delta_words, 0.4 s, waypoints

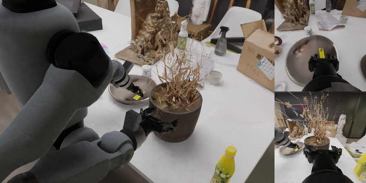R 114 594 674, 61 22 76, 78 0 -62, 102. L 12 784 1051, 40 78 48, 77 1 -64, 53. Camera 806, 0 59 81, 100 0 0

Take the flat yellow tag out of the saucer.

L right 3 down 6 away 6 tipaway 0 close 1
